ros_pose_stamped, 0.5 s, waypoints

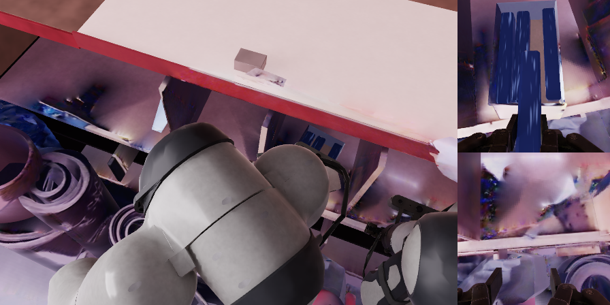R 451 -245 107, 36 -8 -93, -13 -99 3, 60. L 515 9 125, 43 -7 -90, -24 -97 -4, 29. Camera 43 58 1047, 48 16 -86, 33 -95 0
right_pose: {position: {x: 0.4513, y: -0.2451, z: 0.1074}, orientation: {x: 0.980, y: -0.062, z: 0.188, w: 0.027}}
right_gripper: {position: 0.0599}
left_pose: {position: {x: 0.5147, y: 0.0088, z: 0.1249}, orientation: {x: 0.968, y: -0.122, z: 0.221, w: 0.007}}
left_gripper: {position: 0.0289}

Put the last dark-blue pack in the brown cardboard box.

right_pose: {position: {x: 0.4278, y: -0.2712, z: 0.1312}, orientation: {x: 0.985, y: -0.016, z: 0.171, w: 0.006}}
right_gripper: {position: 0.0604}
left_pose: {position: {x: 0.5937, y: -0.0168, z: 0.1020}, orientation: {x: 0.951, y: -0.128, z: 0.281, w: 0.001}}
left_gripper: {position: 0.0004}
